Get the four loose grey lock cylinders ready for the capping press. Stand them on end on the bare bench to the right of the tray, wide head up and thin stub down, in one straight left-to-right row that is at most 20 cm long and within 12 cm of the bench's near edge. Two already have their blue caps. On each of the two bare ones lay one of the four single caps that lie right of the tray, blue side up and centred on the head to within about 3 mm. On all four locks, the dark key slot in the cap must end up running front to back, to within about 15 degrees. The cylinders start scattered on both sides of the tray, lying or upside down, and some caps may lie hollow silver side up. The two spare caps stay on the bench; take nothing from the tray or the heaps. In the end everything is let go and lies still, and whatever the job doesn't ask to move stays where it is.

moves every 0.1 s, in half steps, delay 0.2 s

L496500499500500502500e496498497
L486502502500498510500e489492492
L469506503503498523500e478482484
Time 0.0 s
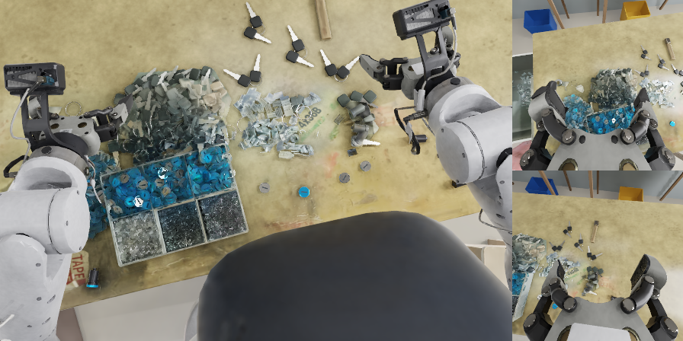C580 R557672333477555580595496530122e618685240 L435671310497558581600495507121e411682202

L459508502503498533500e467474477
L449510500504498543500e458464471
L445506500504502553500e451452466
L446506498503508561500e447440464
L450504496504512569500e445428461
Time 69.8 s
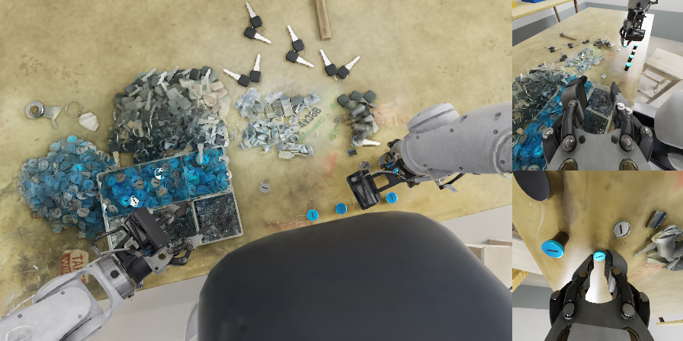C580 R572730291500600502458498591019e601594272 L478698265575525561564497423038e385629186

R473452490502532500490
R463460480502534500490
R459468478502534500490
R457472465502530500490
R462474460502522500490
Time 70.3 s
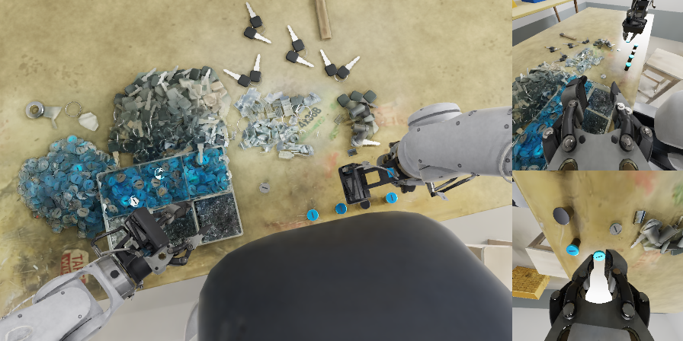C580 R567720286501600501481499598019e601588268 L478698265575525561564497423038e385629186

R470478461500516500490
R476482472500512500490
R479488479502510500490e504500499
R483494481502510500490e504504501
R485498479500510502490
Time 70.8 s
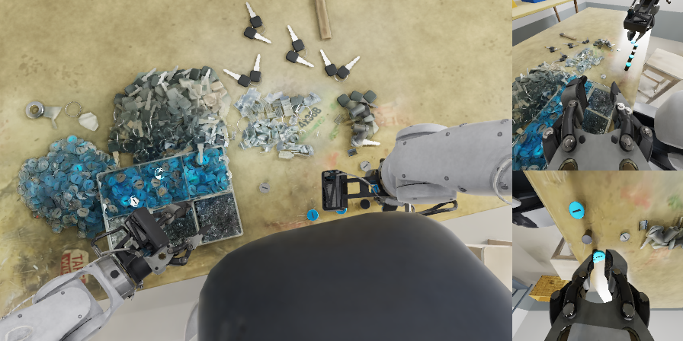C580 R560715277501600502500498600019e599585266 L478698265575525561564497423038e385629186

R488498484500508500490
R490498488500506500490
R490498488500504500490
R495498493
R495500493500504500490
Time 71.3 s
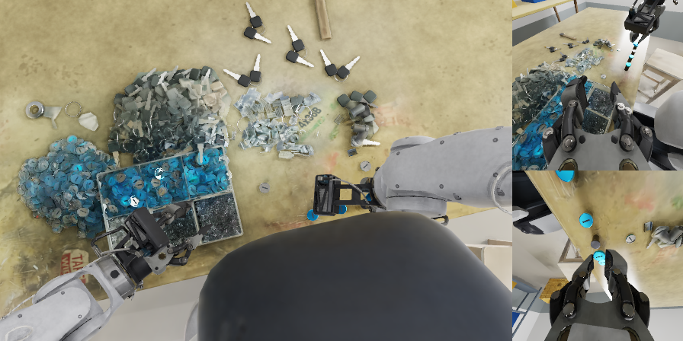C580 R557715273501600502509498600019e600586266 L478698265575525561564497423038e385629186

R493504493500508500490
R493504493
R497500495
hold
hold
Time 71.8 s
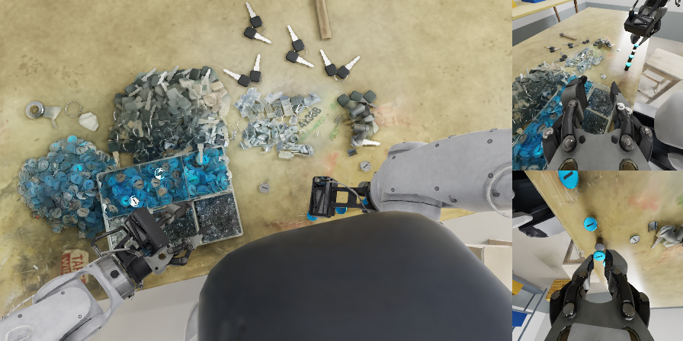C580 R555715271501600501513499599019e599587267 L478698265575525561564497423038e385629186

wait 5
R502512502
R502520502
R502522500
R502518500
R502516500
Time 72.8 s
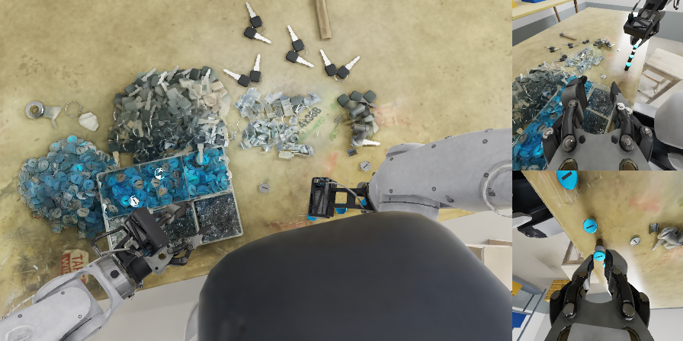C580 R555717271501600502513498599019e598588269 L478698265575525561564497423038e385629186

R502516500
R502516500
R502516500
R502510500
R502504500
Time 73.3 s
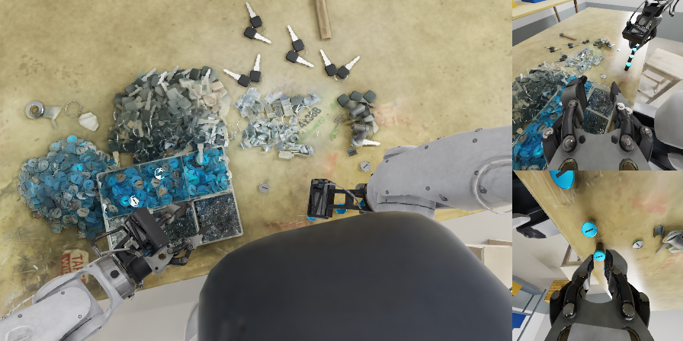C580 R555721271501600502513498599019e597590271 L478698265575525561564497423038e385629186

hold
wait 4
R500500500500500500518
R500500500500500500518
R500500500500500500515
hold
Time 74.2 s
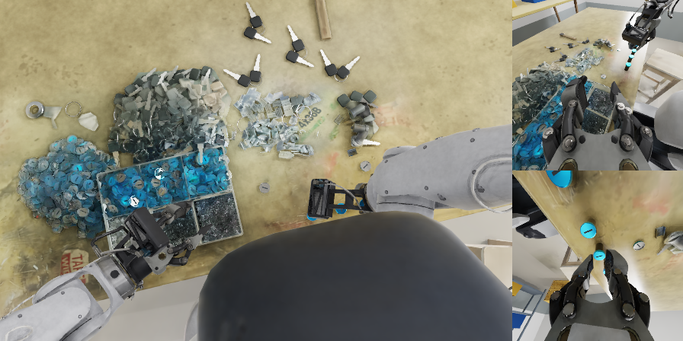C580 R556722271501600502513498599027e596591272 L478698265575525561564497423038e385629186

hold
hold
R502486502
R505470505
R523444520
R542428533
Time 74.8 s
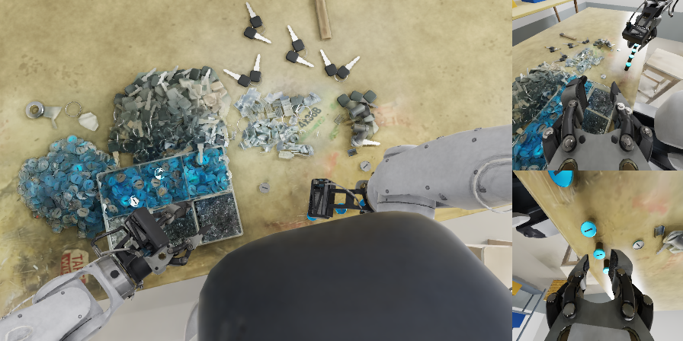C580 R556720272501600501512499599036e598589270 L478698265575525561564497423038e385629186

R553420549
R559420554
R558420557506504503500
R558420555506504501500
R549430548
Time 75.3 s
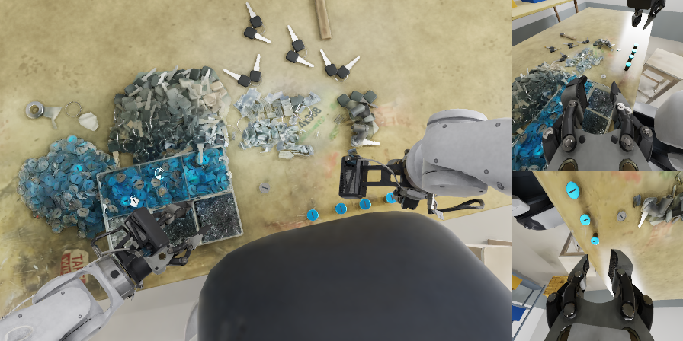C580 R568703279502600500511500599036e610580253 L478698265575525561564497423038e385629186

R542442543e534500453
R528460529e527506470
R515474519
R507488507
R503496505
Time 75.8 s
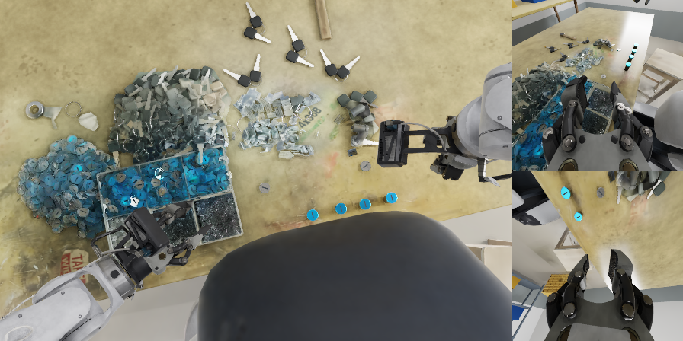C580 R579689289502600502513498599036e618578241 L478698265575525561564497423038e385629186

R500498500
hold
hold
hold
hold
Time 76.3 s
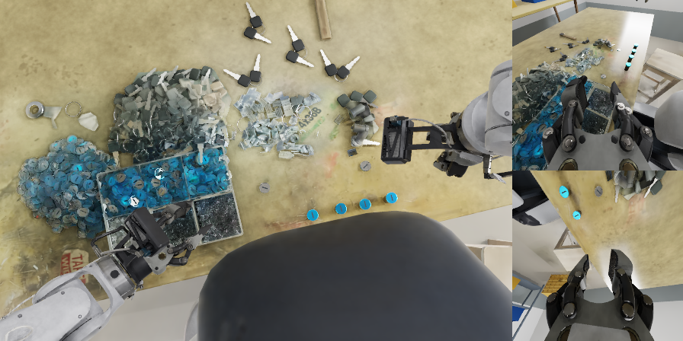C580 R579688289502600502513498599036e618578240 L478698265575525561564497423038e385629186

hold
hold
hold
hold
hold
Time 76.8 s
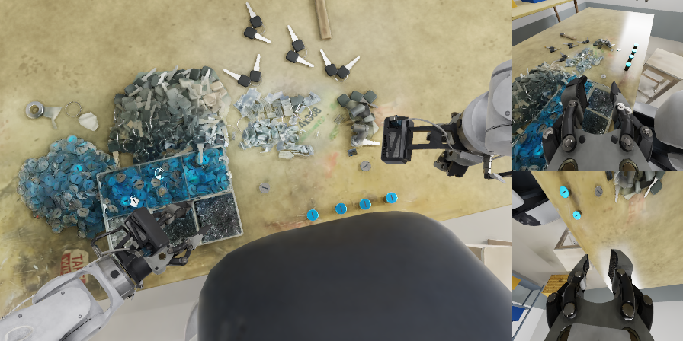C580 R579688289502600502513498599036e618578240 L478698265575525561564497423038e385629186

hold
hold
hold
hold
hold
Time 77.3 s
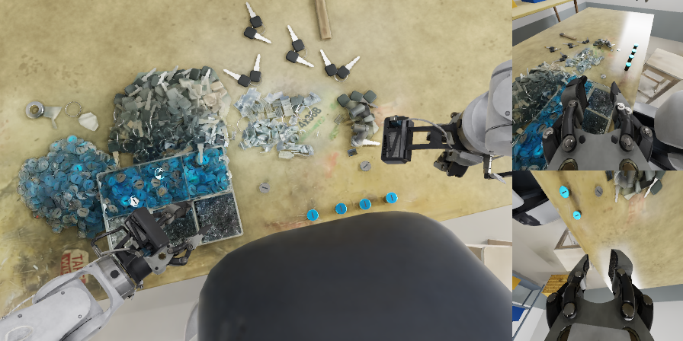C580 R579688289502600502513498599036e618578240 L478698265575525561564497423038e385629186

done
